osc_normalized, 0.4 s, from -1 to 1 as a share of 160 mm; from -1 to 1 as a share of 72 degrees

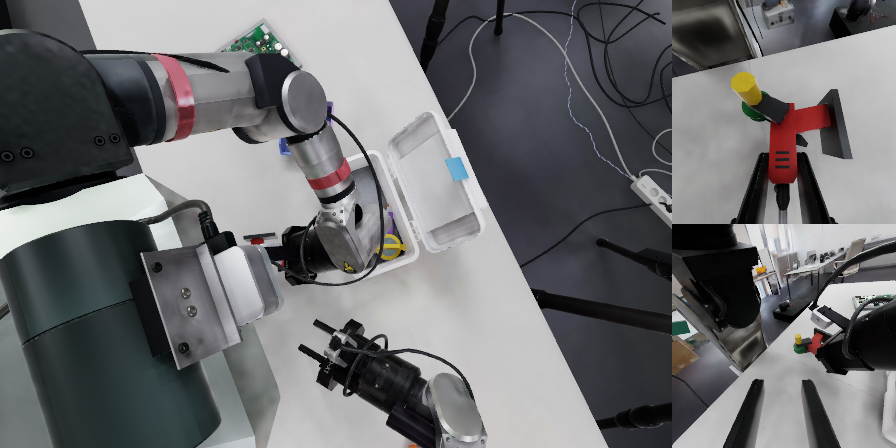R 107 -93 186, -60 73 -33, 80 56 -21, 37. L 102 71 66, -63 17 -76, 29 96 -3, 26. Camera 182 -23 918, 6 14 -99, 91 -40 0

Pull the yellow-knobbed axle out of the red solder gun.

[0.000, 0.000, 0.000, 0.000, 0.000, 0.000, 0.13, 0.144, -0.462, 0.289, -0.038, 0.109, 0.403, 1.00]
